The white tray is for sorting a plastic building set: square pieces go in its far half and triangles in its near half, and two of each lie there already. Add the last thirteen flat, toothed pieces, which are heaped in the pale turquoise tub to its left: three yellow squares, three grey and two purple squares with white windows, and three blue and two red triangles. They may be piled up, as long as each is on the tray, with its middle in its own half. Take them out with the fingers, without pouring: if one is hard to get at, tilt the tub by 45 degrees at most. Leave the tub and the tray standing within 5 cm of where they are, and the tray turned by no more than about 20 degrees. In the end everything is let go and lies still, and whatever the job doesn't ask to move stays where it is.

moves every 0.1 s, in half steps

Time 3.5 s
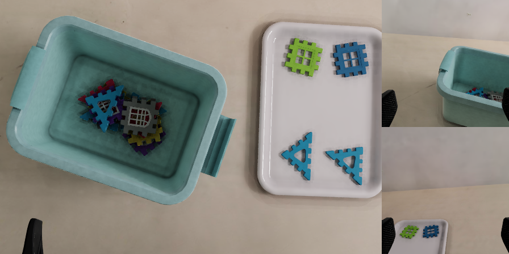C586 R593625230492512599599512506100 L453634233513525596599487490100

L506490504486502495476
L512480505471504489476
L519470513461504486487
L521468517457502486500
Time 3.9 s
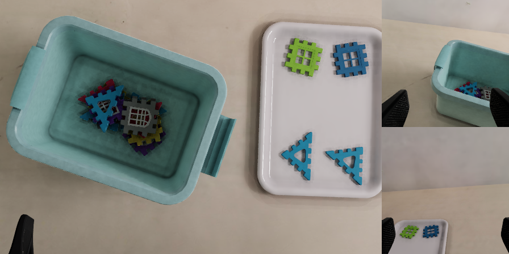C586 R593625230492512599599512506100 L455630234516538591598480492077

L521474525455500488500
L523480531456500490500
L528486539454498492500
L532490543454498492500
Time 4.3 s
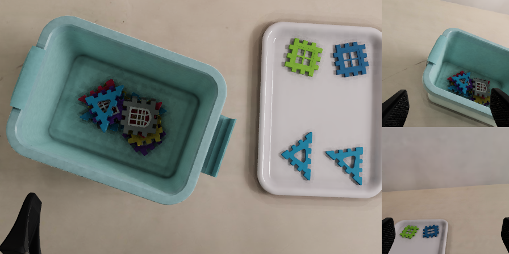C586 R593625230492512599599512506100 L458626239517558579597474499077

L536498548454494492500
L538504552454492496500
L543514558454490500500
L543522560456488504500
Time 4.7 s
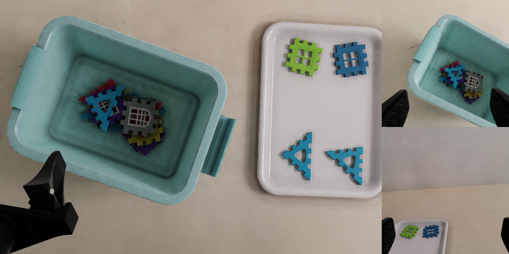C586 R593625230492512599599512506100 L465627248515576563596472510077

L545534560458486506500
L547540558460486508500
L536534542470490507500
L536540538474490509500
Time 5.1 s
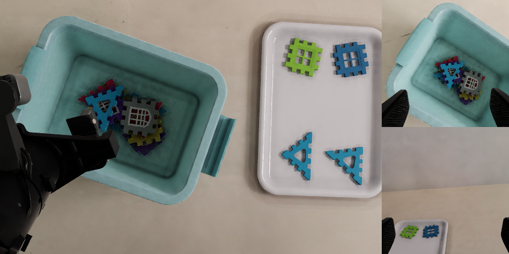C586 R593625230492512599599512506100 L472633258509588546595479522077

L538550538474490511500
L538554538474488511500
L538560534477488513500
L535566530479488513500
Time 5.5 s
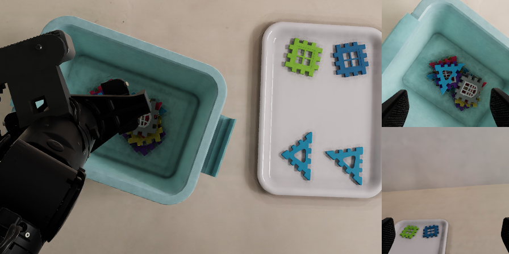C586 R593625230492512599599512506100 L478642264501594534594488531077

L533566527481490515500
L523550517486494511500
L516542509490496508500
L512538505492496506500
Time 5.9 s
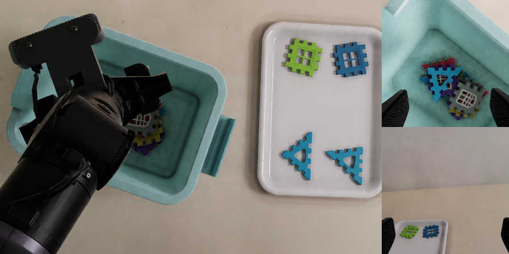C586 R593625230492512599599512506100 L481651268495596527593495536077

L512538503494498506500
L510534504494498506500
L510528504
L512522505
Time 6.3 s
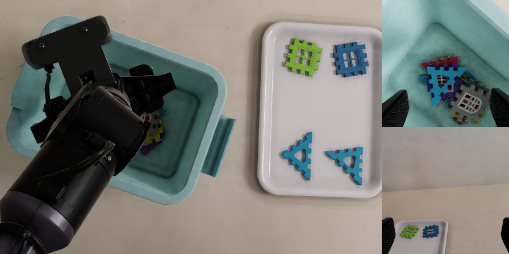C586 R593625230492512599599512506100 L482657267491597523593499538077

L512518507
L510518506500500502500
L510520504
L510518504
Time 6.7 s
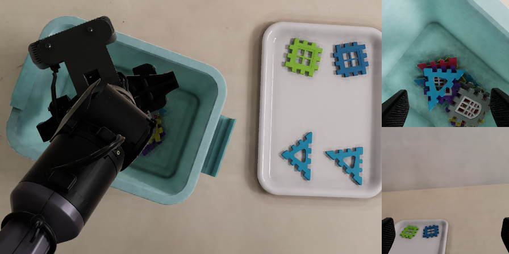C586 R593625230492512599599512506100 L482659268491597522592500539077

L510512504
L508506504
L506502504
L506502502
L506502502
L506502502
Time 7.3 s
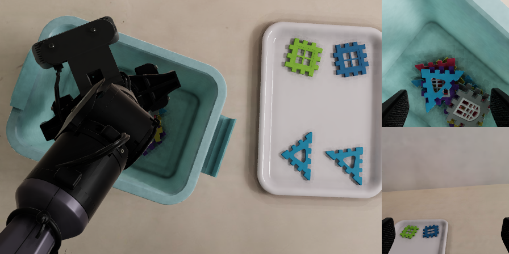C586 R593625230492512599599512506100 L483660268490597522592500538077

L506502502
L504500502
hold
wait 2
L510512494494494498500
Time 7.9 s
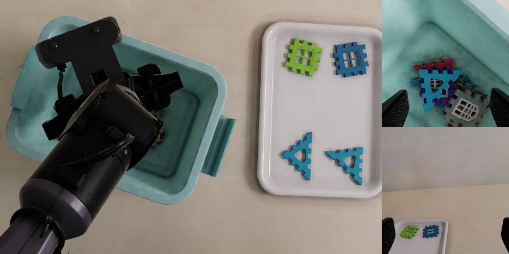C586 R593625230492512599599512506100 L484661268490597523593500538077

L519524485488486497500
L529532477484480493500
L533532469480474491500
L523522473484480495500
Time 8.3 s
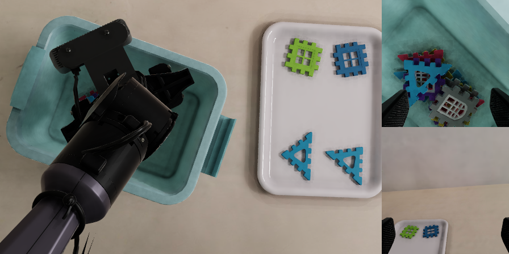C586 R593625230492512599599512506100 L488665267492598517589499546077

L519520473486482495500
L517518475486484497500
L517520475486484497500
L513514477488488497500
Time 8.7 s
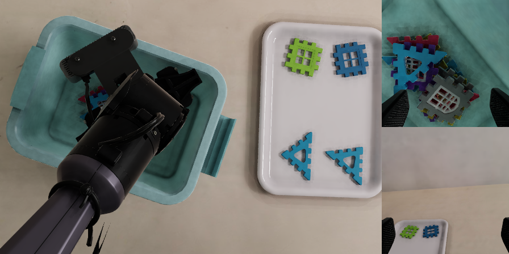C586 R593625230492512599599512506100 L491668265494599512585499552077

L505514482490492498500
L501516484492494498500
L499518486494494500500
L499520488494494500500
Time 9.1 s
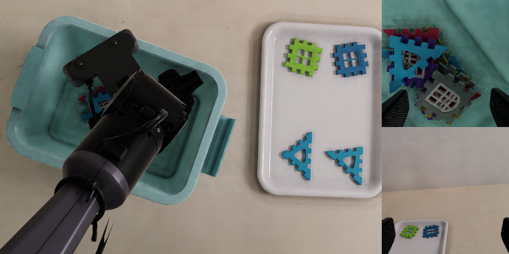C586 R593625230492512599599512506100 L492670264493599509584500555077

L499522486494496500500
L499520488494498498500
L499514488
L500508490
